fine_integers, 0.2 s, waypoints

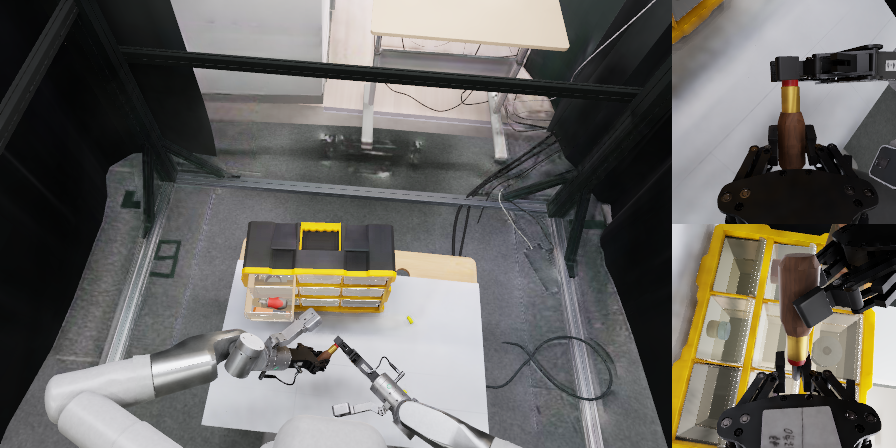R 348 9 180, 64 76 -10, -5 17 98, 14. L 302 53 182, 22 -63 -75, -65 -66 37, 24. Camera 56 15 1346, 48 3 -87, 10 -99 2
34771,892,17986,5415,19178,16374,1358,30230,5336,18215,23721,-8014,5888,2396

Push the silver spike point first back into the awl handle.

33595,-1928,18463,5358,19068,16322,2267,30162,5357,18158,23732,-8025,5853,0
